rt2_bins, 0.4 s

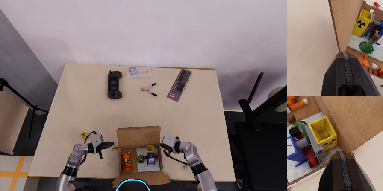R 305 -126 121, 20 69 -69, 95 -32 -5, 0. L 296 142 132, 33 -86 -39, -87 -43 22, 0. Camera 67 -23 1098, 48 1 -87, 5 -100 2

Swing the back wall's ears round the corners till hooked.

0 149 105 110 137 122 135 255 134 134 109 162 122 122 255
